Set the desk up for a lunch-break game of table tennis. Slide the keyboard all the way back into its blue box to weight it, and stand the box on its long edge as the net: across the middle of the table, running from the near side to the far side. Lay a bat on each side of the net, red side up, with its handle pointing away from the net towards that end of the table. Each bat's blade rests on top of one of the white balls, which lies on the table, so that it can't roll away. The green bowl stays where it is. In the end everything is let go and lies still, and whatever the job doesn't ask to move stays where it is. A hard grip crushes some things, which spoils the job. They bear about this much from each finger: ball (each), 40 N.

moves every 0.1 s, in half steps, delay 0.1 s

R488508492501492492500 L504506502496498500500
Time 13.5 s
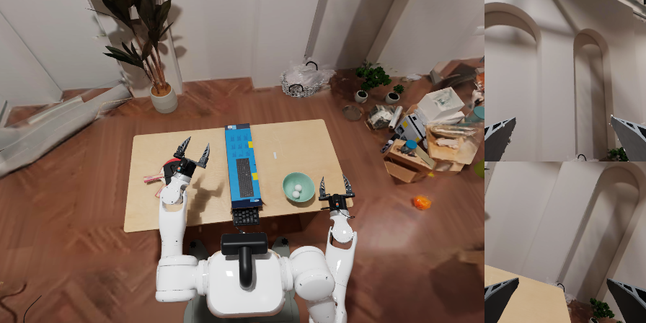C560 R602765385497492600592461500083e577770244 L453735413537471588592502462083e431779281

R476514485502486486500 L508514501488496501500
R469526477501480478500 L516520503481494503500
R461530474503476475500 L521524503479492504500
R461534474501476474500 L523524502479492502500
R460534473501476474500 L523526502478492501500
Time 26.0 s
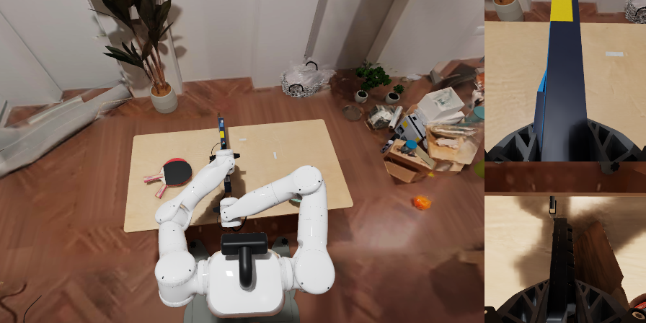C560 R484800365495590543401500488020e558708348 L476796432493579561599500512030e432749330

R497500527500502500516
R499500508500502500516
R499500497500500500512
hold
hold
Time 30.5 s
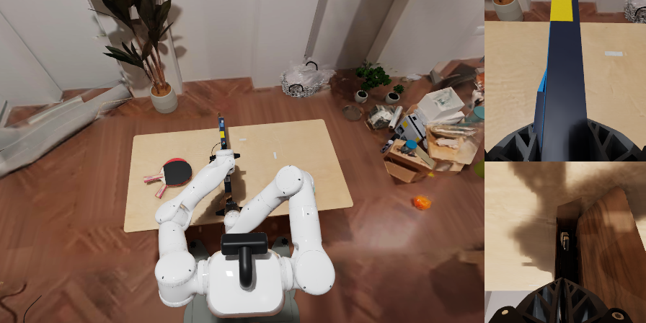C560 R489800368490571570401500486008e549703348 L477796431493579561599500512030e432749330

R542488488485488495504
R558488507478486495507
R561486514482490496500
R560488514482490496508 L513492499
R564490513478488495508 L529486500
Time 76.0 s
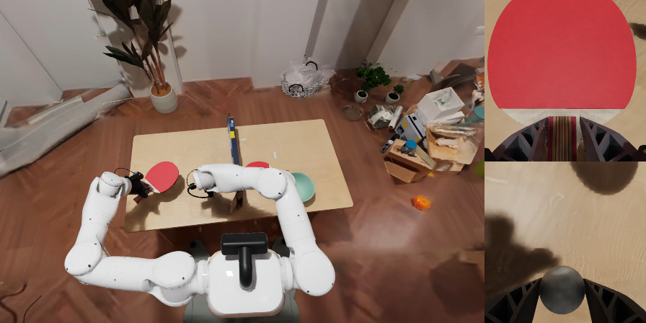C560 R456805390486594531463466586038e527705344 L388794383534586539575500434026e381717284

R494572499
R494572499
R494572499e491568496
R495552498e497554497
R494536493
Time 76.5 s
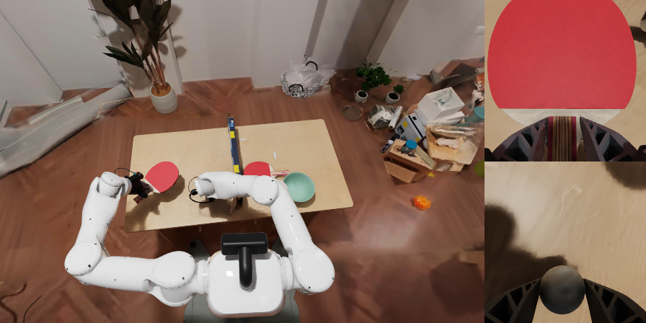C560 R455821390487594531463466586038e524717343 L388794383534586539575500434026e381717284

R494526499
R496518498499498502514
R498508499499498502513
R500502500500500500508
hold
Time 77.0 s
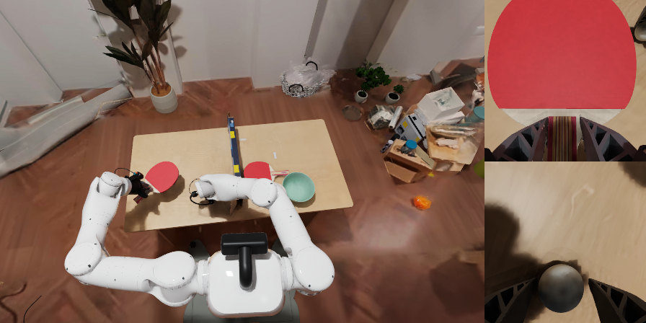C560 R454823390486594531462466586050e524719343 L388794383534586539575500434026e381717284

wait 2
R502476490
R506448483
R502428486
R502426486e532456512
R501434487e529464509
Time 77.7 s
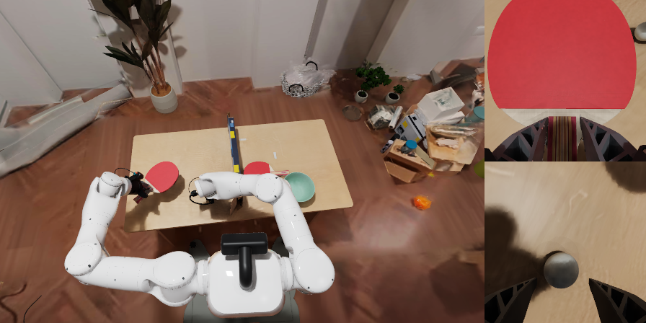C560 R456811387487594531462466586050e528712345 L388794383534586539575500434026e381717284

R499436488
R500440491
R498446495
R500456496
R499474497
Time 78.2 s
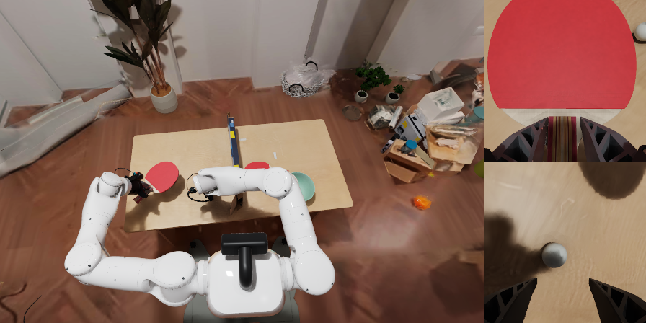C560 R456797385486594531462466586050e532702346 L388794383534586539575500434026e381717284

R499480497
R500478496e498470495
R499474497e496466494
R502480501
R499484497
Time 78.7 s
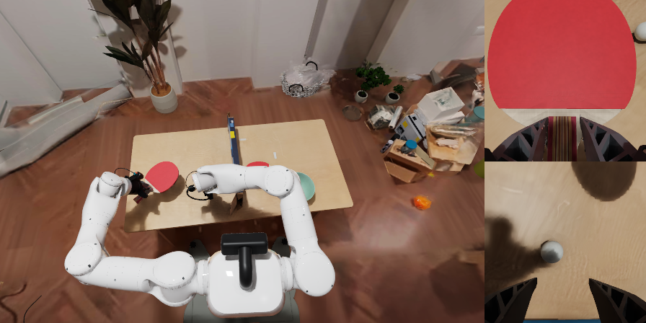C560 R456793385486594531462466586050e533697345 L388794383534586539575500434026e381717284

R499484497
R499482497
R501484498
R501490498e496480494
R498494499e494482495
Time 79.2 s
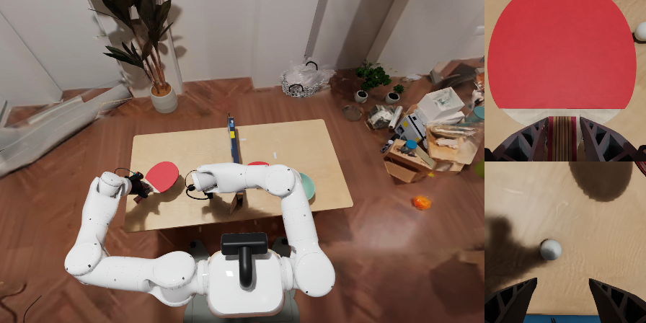C560 R456790384486594531463466586050e533695344 L388794383534586539575500434026e381717284

R499498502
hold
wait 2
R510472498 L508500501500510500490
R522444495 L515500500501520498490
R528432495 L520500505502524496490
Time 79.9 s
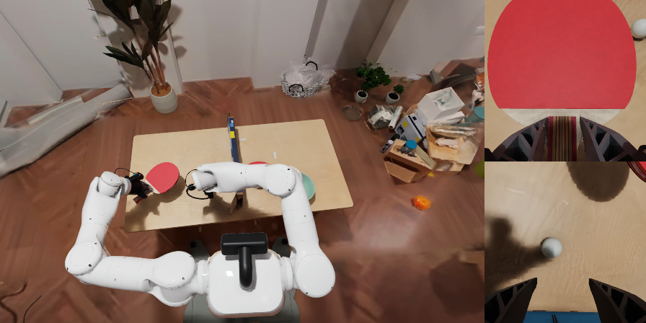C560 R459785384486594531462466586050e535690343 L389794383537585536570499429026e381718285

R532434492 L520500505501524498490
R531442494497502501500 L520500505501522498490
R543454497496504500500e534452482 L520498505502524496490
R557464504493504501500e541454481 L518500504503526497490
R560472507494504499500 L517500506503522499490
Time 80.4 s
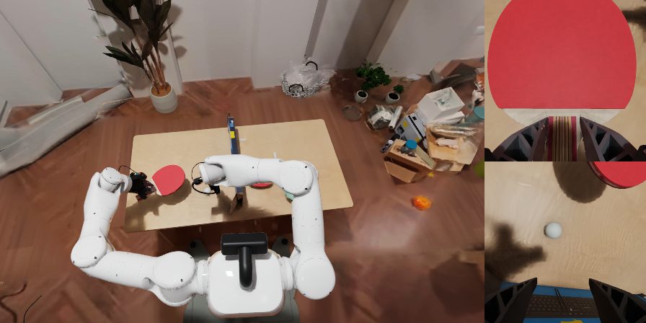C560 R469771383486595528464469588050e545679340 L393794383547584528552499414026e383720291

R564482509494506499500 L520500505501522498490
R567490508491506500500 L524498506502526496490
R561494510492508499500 L519498506502524496490
R561494510494508499500 L536506507503522499490
R567494508491506500500 L555516509503524499490
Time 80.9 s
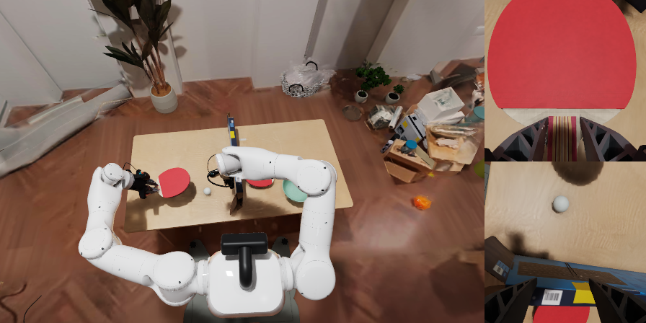C560 R487768385488597521470476592050e557674338 L400795383554583517530500405026e385723298

R555496509494506499500 L553514509501522498490
R549496509494506499500 L553518509500514500490
R552496506491504500500 L559522509500512500490
R552494510494506499500 L567524506500512500490
R551494510494506499500 L567528508500510500490
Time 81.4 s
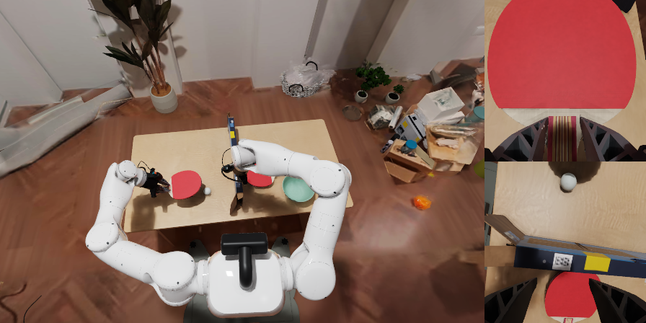C560 R500767387489598515474483595050e566673335 L415800385556583510518500402026e388725303

R553494509494506499500 L567530506500510500490
R548494511496506500500 L563528506500510500490
R551494510493506501500 L544544504500508500490
R559492511491506500500 L529562504
R562492513494508499500 L516566498
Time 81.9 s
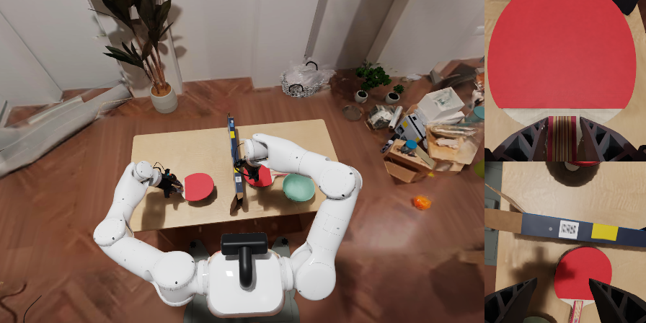C560 R514766389489599509479489597050e573673333 L426811386556583507513500401026e391729307

R559494511494508499500e536512492 L507556499
R555494509494506499500e536516494 L502540501499502497490
R547496508493506501500 L503528499
R542496508493504501500 L504514500501500498517
R544496509496506500500 L504506502501500498517
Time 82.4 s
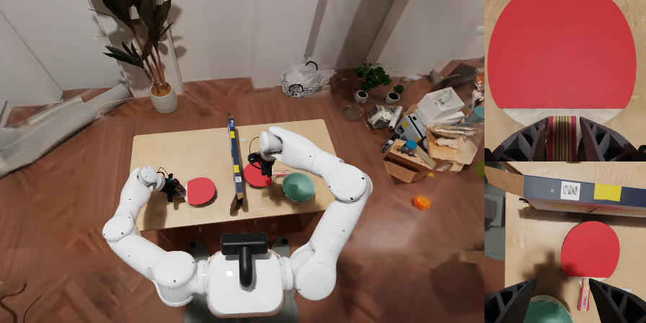C560 R527764392490599503484495599050e579674331 L426818386558581507512500401034e393732309

R541496507496506500500 L488482497500500500513
R537496506496504500500 L470458493
R528496506 L468436499
R522496505497502501500 L479430502
R518498504 L486432502
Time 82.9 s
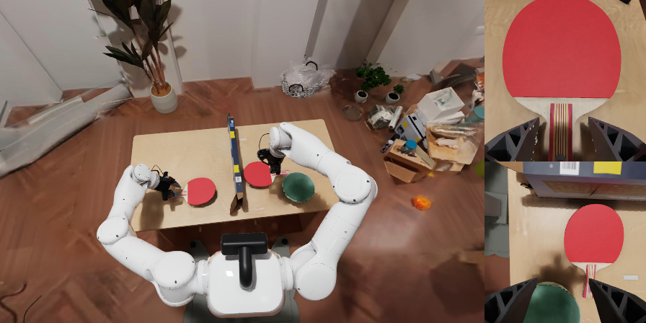C560 R534763393489599501486498599050e582675330 L420806385557582507512500401041e390728306

R518500504498504499500 L488432503
R515500500 L492436503
R513498501 L497444503
R510498502498502499500 L497454503
R508498501 L497464501
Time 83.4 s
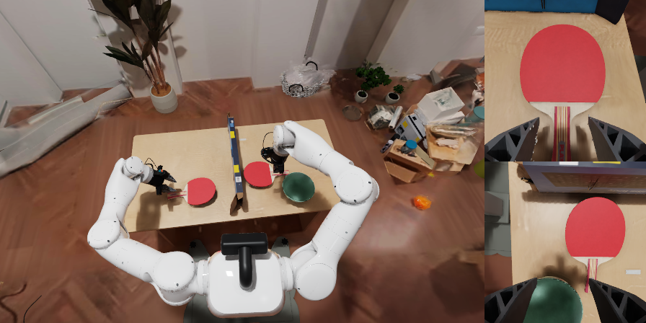C560 R537763393490599500488499599050e583675330 L418792385557582507512500401041e388723304

R506500501 L497470501
R504502500 L497476501
R504500500 L499480502
R504500500 L499484502
R504500500 L499486502
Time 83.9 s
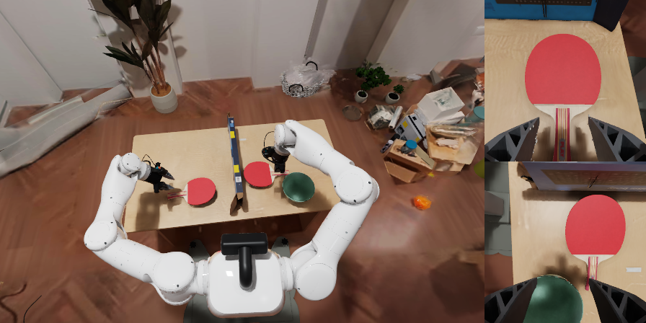C560 R538763393490600499488500599050e583675330 L418787385557582507512500401041e387721303

R504500500 L499484502
R504500502 L500484500
L500490500e499484502
Le499486502
hold
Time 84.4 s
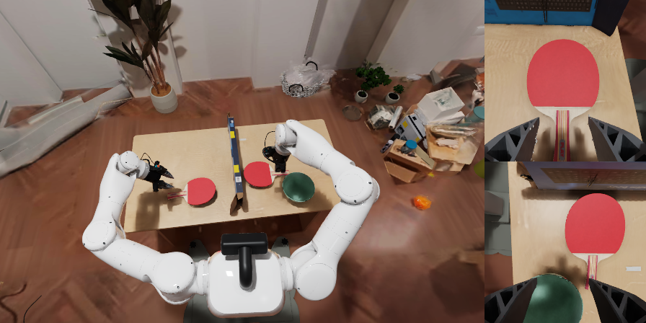C560 R539763394490600499488499599050e583675330 L417785385558581507512500401041e387719303

hold
hold
hold
hold
hold
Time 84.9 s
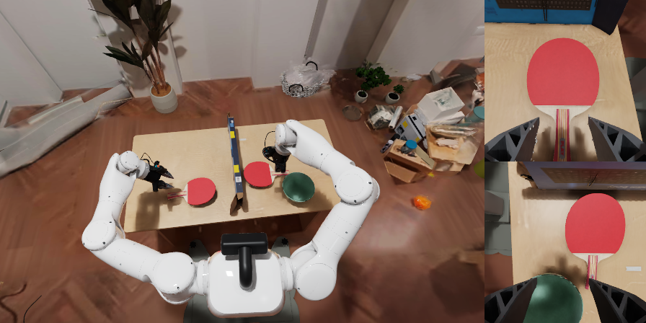C560 R539763394490600499488500599050e583675330 L417785385557582507512500401041e387719303

hold
hold
hold
hold
hold
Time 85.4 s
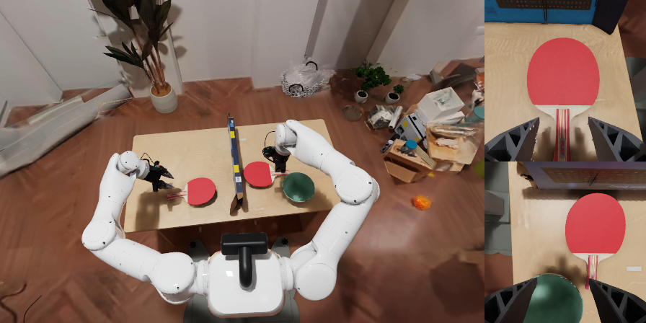C560 R539763394490600499488500599050e583675330 L417785385557582507512500401041e387719303

hold
hold
hold
hold
hold
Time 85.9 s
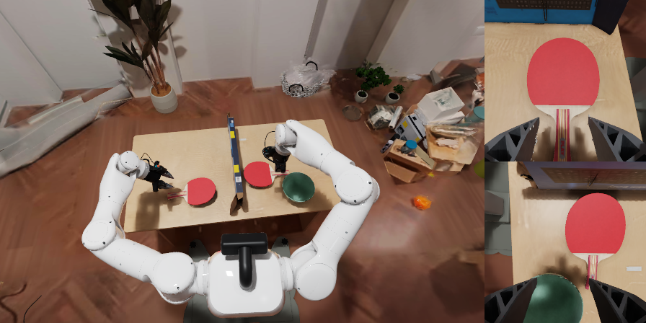C560 R539763394490600499488500599050e583675330 L417785385557582507512500401041e387719303

hold
hold
hold
hold
hold
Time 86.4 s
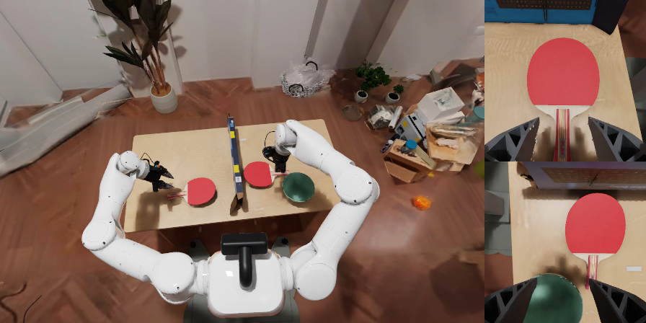C560 R539763394490600499488500599050e583675330 L417785385557582507512500401041e387719303

done
